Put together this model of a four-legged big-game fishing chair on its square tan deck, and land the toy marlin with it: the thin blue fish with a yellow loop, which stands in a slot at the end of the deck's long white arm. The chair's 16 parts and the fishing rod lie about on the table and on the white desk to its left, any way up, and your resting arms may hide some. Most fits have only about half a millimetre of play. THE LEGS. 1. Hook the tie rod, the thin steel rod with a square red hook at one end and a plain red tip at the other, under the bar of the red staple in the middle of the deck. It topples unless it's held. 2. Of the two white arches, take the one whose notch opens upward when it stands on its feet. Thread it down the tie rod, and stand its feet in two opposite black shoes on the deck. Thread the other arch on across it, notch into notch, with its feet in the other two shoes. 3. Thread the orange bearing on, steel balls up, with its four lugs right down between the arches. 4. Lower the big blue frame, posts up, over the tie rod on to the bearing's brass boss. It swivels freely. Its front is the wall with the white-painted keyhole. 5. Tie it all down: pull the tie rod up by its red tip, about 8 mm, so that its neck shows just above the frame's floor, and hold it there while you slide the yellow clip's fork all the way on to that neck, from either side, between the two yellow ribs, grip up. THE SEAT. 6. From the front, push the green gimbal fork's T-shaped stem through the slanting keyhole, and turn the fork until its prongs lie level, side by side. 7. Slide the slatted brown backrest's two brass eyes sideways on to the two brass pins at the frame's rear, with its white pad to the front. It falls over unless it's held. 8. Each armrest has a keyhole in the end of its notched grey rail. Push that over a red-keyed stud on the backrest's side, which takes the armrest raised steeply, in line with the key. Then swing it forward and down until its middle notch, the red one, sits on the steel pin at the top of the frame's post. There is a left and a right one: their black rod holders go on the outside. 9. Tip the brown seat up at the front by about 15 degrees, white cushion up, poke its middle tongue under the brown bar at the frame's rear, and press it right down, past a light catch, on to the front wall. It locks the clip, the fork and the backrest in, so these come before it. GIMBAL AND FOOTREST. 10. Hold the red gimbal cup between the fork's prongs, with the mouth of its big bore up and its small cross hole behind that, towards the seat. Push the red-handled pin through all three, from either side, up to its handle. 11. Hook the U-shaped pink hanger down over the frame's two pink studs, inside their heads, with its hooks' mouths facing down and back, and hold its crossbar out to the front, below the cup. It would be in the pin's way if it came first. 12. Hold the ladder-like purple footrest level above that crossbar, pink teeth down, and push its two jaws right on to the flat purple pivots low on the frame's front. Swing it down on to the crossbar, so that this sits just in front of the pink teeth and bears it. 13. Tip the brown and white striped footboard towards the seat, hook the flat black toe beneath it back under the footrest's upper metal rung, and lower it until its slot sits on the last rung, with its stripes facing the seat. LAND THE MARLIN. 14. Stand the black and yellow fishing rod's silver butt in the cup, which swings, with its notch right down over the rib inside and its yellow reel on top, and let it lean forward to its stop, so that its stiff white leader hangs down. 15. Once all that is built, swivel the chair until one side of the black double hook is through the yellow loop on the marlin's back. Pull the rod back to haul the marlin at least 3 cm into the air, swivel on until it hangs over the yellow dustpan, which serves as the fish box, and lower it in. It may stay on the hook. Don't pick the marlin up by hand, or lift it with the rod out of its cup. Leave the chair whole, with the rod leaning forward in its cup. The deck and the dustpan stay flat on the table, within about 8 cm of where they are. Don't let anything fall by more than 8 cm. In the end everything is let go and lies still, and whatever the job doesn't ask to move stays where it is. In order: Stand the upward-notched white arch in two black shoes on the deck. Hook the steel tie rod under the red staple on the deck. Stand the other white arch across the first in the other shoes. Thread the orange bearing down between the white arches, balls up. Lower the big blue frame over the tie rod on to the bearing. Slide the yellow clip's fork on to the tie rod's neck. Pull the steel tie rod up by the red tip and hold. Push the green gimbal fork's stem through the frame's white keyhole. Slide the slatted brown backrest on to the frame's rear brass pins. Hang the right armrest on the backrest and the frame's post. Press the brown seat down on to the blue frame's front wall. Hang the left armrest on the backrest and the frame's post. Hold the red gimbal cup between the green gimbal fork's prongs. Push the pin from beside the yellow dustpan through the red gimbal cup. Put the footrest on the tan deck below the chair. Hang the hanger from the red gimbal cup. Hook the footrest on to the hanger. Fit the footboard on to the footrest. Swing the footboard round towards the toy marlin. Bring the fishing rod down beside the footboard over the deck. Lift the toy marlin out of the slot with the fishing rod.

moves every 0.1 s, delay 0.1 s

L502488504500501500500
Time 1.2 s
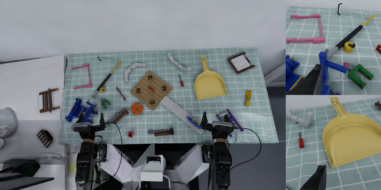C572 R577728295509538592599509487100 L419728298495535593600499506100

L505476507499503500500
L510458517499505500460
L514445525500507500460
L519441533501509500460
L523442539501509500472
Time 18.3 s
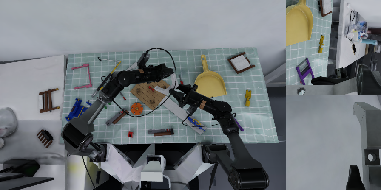C572 R521696320419523555441464428039 L520679333585545528544411508015

R497500506
R500499505500503501461
R501499504500502501461
R502498503500502501476
R501498502500502501485
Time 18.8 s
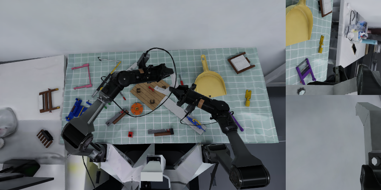C572 R520697321420523555440464428016 L520679333585545528545411508015

R501498502500502501485
R501498502500502501485
R501499502
hold
hold
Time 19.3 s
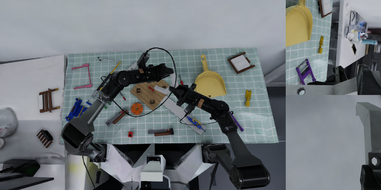C572 R520697321420522556440465428016 L520679333585545529544411507015

hold
hold
L500501499500501500514
L500501499500500500514
L500501499500500500511
R499500498 L499502499
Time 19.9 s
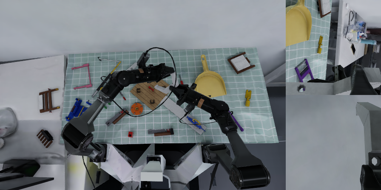C572 R520696322421522558439464430016 L520679333585544529544410508028

R499500497
R499500497
R499500497 L494498498
R499500497 L489495497
R499500497 L486492496
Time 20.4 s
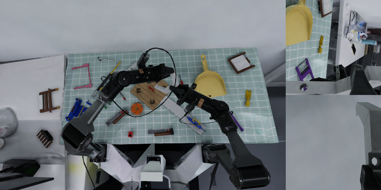C572 R520697322421522558439464430016 L519679333585544529544410508028

R499500498 L485493494
R499499498 L487494493
L492497494
L493498495
L493499495
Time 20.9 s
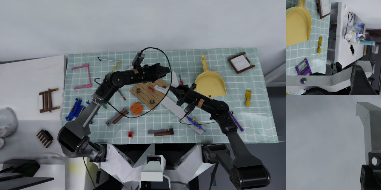C572 R520697321421522557439464429016 L515676332585544530543410507028

L491498494
L491497494
L492497494
L495499495
L497500496
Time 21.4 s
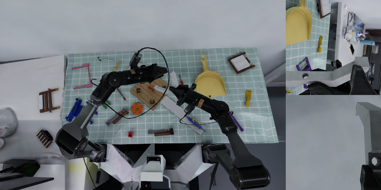C572 R520697321421522557439464429016 L512675331585544530543410507028

L498501497
L498501497
L499501497
L499501497
L499501497
L499500498
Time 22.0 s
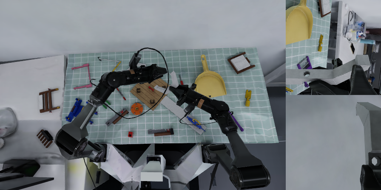C572 R520696321421522557439464429016 L512675331585544529544410507028

hold
hold
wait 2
R504497509499504501490
R507494517498508503490
R514490530497514505490
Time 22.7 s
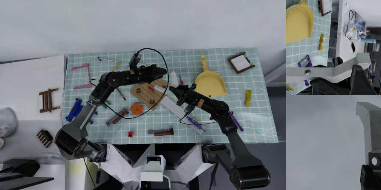C572 R520696322421522558438463430016 L511675330585544528544411507028

R519487540497519507490
R516491533497515506490
R519493534495516506490 L497504500502501503500
R522493537494518507490 L493507499505502506500
R519495531495515506490 L493507499504502505500
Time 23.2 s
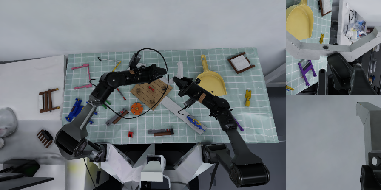C572 R526692332431518570430457443016 L511675330585545528545411506028

R522496532494517507490 L492515500507504509500
R524496534493519508490 L491522501509505512500
R529497537492522510490 L488530502512507517500
R531498537491522510490 L486534502513508519500
R531501534490521511490 L485535503513509519500
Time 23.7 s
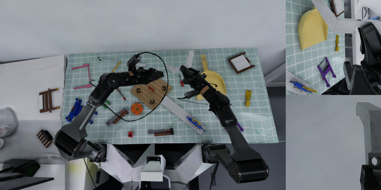C572 R535690344449518584424445465016 L508681330580553528556418493028

R530503532489521511490 L485535503513509519500
R530505528489521511490 L485535503513510520500
R530507526488520511490 L485536503513511520500
R528510523487519512490 L485536503512512520500
R526511521487519512490 L484537502511512520500
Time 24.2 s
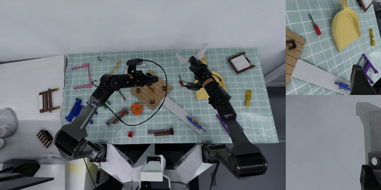C572 R547690355470524593427432494016 L502693331570566529572437470028

R525514518487519513490 L484537502511512520500
R524515516487518513490 L483537502510513520500
R520517512486517513490 L484536503510514520500
R518518510486516513490 L484535502509514519500
R515519508485516513490 L483534502509514519500
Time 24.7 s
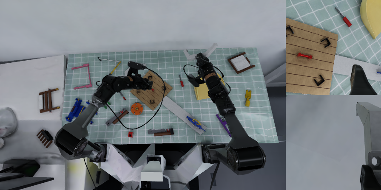C572 R557696360490537592444421526016 L494706331556578529577465447028

R513521506484515514490 L483533501508515520500
R510522504484514514490 L483532502508515520500
R507523502484512513490 L483531501508515519500
R504516501489508509490 L489524499505511514500
R502515500489507508490 L491521499504511512500
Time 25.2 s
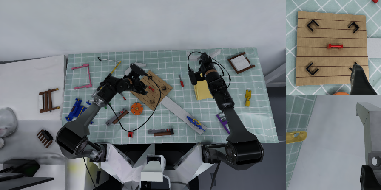C572 R561702361498552585465420548016 L487716332543585529572487431028

R500514499490507507490 L492519500504510511500
R500514499490507507490 L491519500504511512500
R500511500492505506490 L494516501503508509500
R499510500493504505490 L495514501502507508500
R497509500494503505490 L496514500502506507500
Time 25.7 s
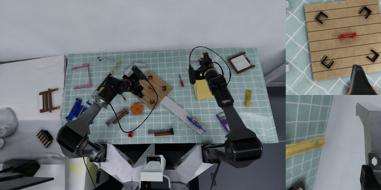C572 R562707360500562578479423561016 L483721332536589529563500422028

R497509500494503504490 L495514500502506507500
R498509500493503505490 L495514500502507507500
R497509499493504505490 L496513500502507507500
R497509499494503505490 L496513501502506507500
R498507500496502503490 L498511501501504505500
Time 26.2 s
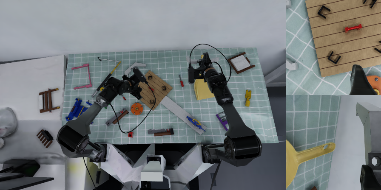C572 R561709359499568574487427567016 L480724332531591529556507418028

R498505501497501502490 L500508501501502503500
R499503502 L502507500
R499503502 L502506500
R499503502 L503505501
R499503502 L503504501
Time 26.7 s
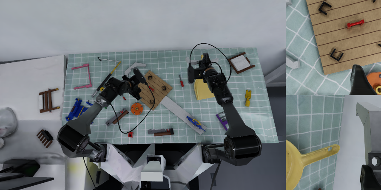C572 R561710359499569573489428568016 L480725331530591528555508417028

R499502502 L502504501
L501503501
L500502501
hold
hold
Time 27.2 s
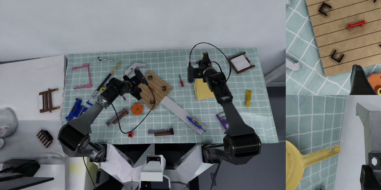C572 R561711359499569572489428569016 L480726332529591529554509416028

R497506496495503504490 L494506500501506505500
R493512493489506509490 L488513500503511511500
R488516489485508514490 L483517500504516515500
R484517487483508516490 L481519500505518517500
R481516485482507516490 L481518500504519517500
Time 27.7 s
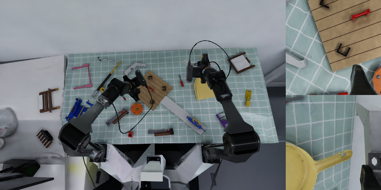C572 R558715357495578562501437578016 L476730332521593529541518411028

R479514484482507516490 L482517500504519517500
R476512482482506517490 L482516501504519517500
R474511481482506517490 L482515501503519516500
R472508481482505517490 L482515501503519516500
R471506480481504517490 L482514501502520516500
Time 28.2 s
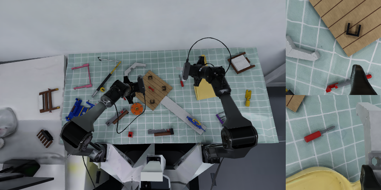C572 R549719351480588544519460590016 L469737332508595529512528405028

R469503479481503517490 L482514501502520516500
R468500478481502517490 L482513501501520516500
R468498478482501516490 L483513501501520516500
R469496479482500516490 L483512501501520516500
R473495481485499513490 L484512501501520516500
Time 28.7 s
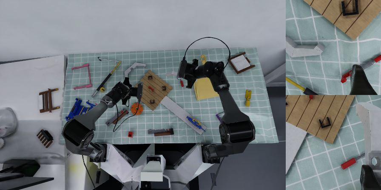C572 R537719344461589523527487595016 L462742332496595531480530407028

R477494483486499512490 L484512501500520516500
R486496488491500507490 L484512501499520516500
R492498492494500504490 L484511501499520516500
R497500495497500502490 L485511501499520516500
R498500496 L485511502499520516500
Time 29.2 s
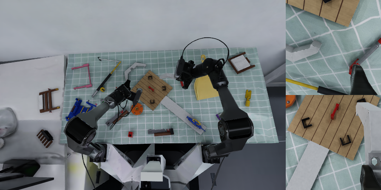C572 R531717341453587515528498596016 L456747333486593533454523415028

R498501496 L486512502498521516500
R499501496 L486512501497521516500
R499501497 L487512501497519514500
R500501497 L489510501498516512500
R500501498 L491508501498512510500
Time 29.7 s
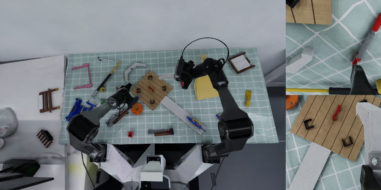C572 R531717340452586514527500596016 L451752334477590537428509431028

L493508500498509507500
L494508500498507506500
L494509500498507505500
L494509500498506505500
L495507499499505504500
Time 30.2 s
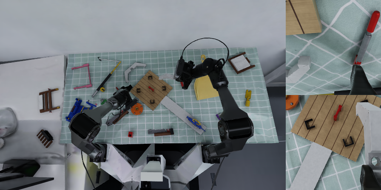C572 R531717340452586514527500596016 L449755334475589538421503439028

L495504499499503503500
L495502499499502502500
L496500500
L496500500
L496500499
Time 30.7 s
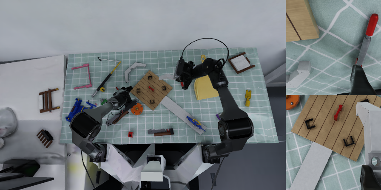C572 R531717340452587513527500596016 L449756334475589538419502441028

L496500500
L497500500
L498500500
hold
hold
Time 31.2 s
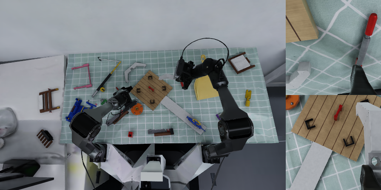C572 R531717340452587513527500596016 L449756335475589538418502442028

L497507503500499501500
L495513506500499502500
L495515508
L498513508
L500510508
L501508507
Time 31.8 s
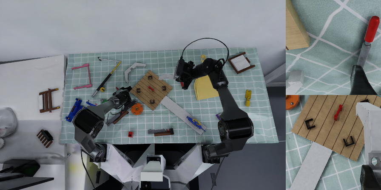C572 R531717340452587513528500596016 L447761336472589537419498442028

L500507507
L501507506
L501507507
L502506506
L502503505502501498472
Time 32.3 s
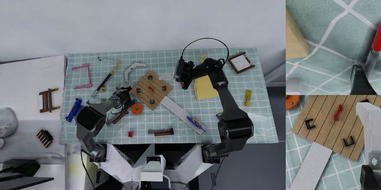C572 R531717340452587513528500596016 L446765337472589537419498442028

L503500504502500498472
L502500503501500499486
L501500501501500499493
L501500501501500499493
L501500501500500499493
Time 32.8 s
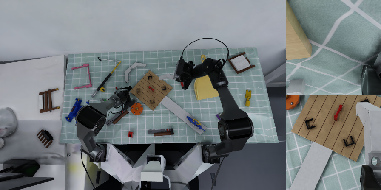C572 R531717340452587513528500596016 L446765338473588538418500443007

hold
hold
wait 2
L499488499501498500493
L499476497502497500493
L500461490503491496493
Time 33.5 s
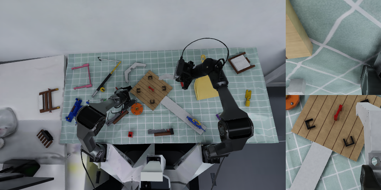C572 R531717340452587513528500596016 L446764338473589538418500442007

L500451483504487493493
L503454477504484489493
L505461473503483487493
L504470470502482486493
L504475469501482485493
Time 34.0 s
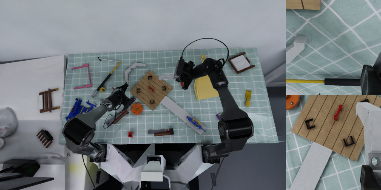C572 R531717340452587513528500596016 L447747332478590539432514428007

L505479470501482484493
L505481470501482484493
L506483470501482483493
L506485471500482483493
L507486472500482483493
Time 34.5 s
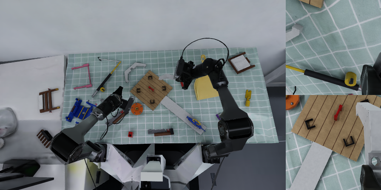C572 R531717340452587513528500596016 L448739321491593537459530414007

L508487472499483483493
L508488473499483483493
L509489473499483482493
L509490475499483482493
L510491476498483482493
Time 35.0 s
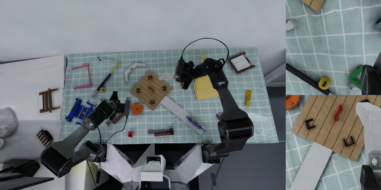C572 R531717340452587513528500596016 L450735311503593535489536407007

L512491478498484481493
L513491480498484481493
L514491482499484481493
L515491485499484480493
L516490487499484480493
